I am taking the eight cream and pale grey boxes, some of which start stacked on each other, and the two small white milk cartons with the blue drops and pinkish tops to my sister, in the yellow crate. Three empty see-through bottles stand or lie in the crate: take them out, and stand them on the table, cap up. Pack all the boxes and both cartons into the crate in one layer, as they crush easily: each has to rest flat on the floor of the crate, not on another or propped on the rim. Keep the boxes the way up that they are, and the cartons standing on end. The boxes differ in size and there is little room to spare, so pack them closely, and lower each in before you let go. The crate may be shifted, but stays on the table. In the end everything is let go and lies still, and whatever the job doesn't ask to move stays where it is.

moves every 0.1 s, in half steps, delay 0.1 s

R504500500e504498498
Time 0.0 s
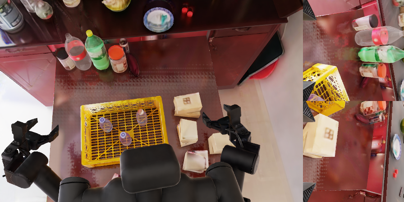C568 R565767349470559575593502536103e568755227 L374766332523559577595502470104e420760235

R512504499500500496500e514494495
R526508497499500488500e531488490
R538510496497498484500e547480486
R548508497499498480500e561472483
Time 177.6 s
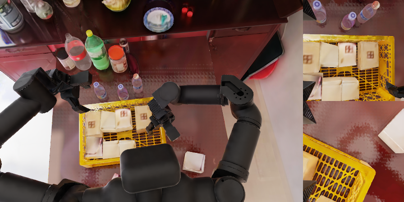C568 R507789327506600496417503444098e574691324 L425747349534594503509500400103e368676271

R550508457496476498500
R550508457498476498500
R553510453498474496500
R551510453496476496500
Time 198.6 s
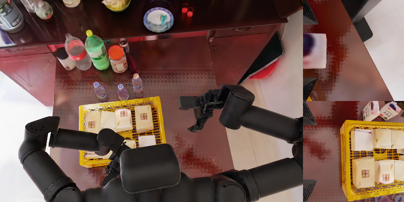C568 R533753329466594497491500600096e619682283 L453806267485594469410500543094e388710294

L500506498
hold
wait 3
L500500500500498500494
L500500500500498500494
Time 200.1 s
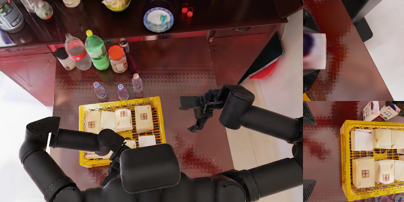C568 R533753329466594497491500600096e619682283 L453807267485594469410500543064e388711294

L500500500500500500487
L500500500500500500494
L500500500500500500494
L500460500500500500494
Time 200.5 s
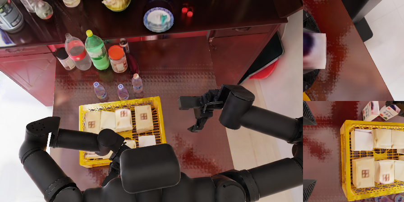C568 R533753329466594497491500600096e619682283 L453807267485594469410500543062e388709294

L500420500500500500504
L502402506
L499402510
L499402510
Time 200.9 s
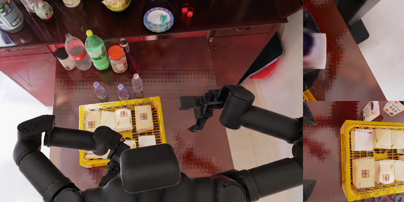C568 R533753329466594497491500600096e619682283 L453792265485593467410500543062e385704294

L501402510
L501402510
L499404510
L499404512
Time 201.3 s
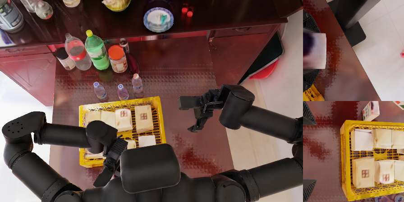C568 R533753329466594497491500600096e619682283 L453769265485593467410501543062e382693293

L499442512e496446498
L501484512e500468500
L498498504
hold
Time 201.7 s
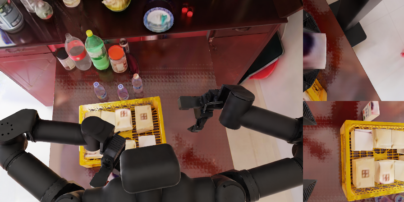C568 R533753329466594497491500600096e619682283 L453763267485594469410500543062e381686292

hold
L500500506500498500500e498496498
L499502526498492502500e500492500
L497506554496484504500e502486502
L494508580498476506500e504480504
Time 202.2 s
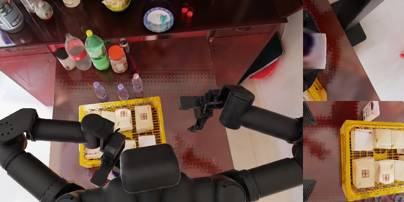C568 R533753329466594497491500600096e619682283 L452763272486593466407500538062e381685292

L487508599498472506500e506476504
L480504615498468504500e506472504
L473498629500464504500e508470504
L467490632502464502500e508468504
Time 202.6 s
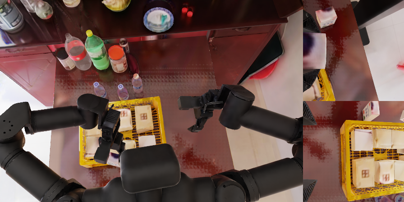C568 R533753329466594497491500600096e619682283 L450764290491592461402498519062e382681293

L463484630506466498500e506470502
L458480620508468498500e504472500
L461476602508472498500e504474500
L468478578508478498500e504480500
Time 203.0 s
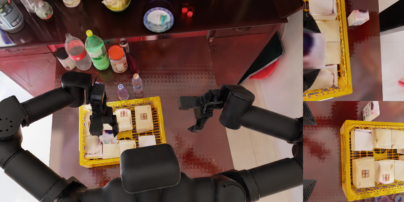C568 R533753329466594497491500600096e619682283 L441761317502593464400499494062e383675293

L479484549506488498500e502486500
L493492520e502494500
L500496504
hold
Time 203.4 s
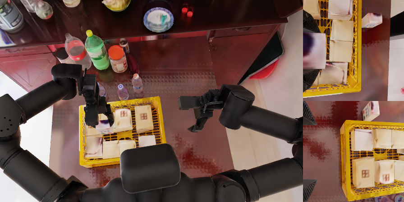C568 R533753329466594497491500600096e619682283 L438759323504594466401500489062e384673293

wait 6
L502512502
L502524502
L500530500
L500530500
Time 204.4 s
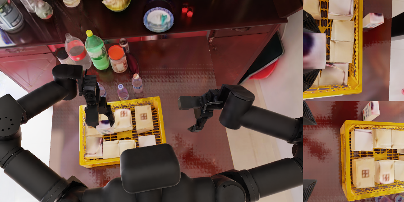C568 R533753329466594497491500600096e619682283 L438762323504594466401500488062e384674294

L500530500
L500530500
L502530500
L502526500
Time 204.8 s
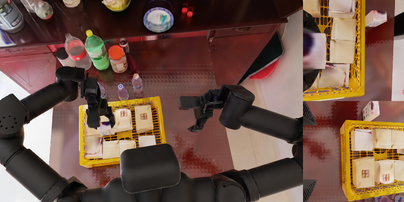C568 R533753329466594497491500600096e619682283 L438768323504594466401500488062e385677295

L502526498
L500528500
L500530500
L502532500
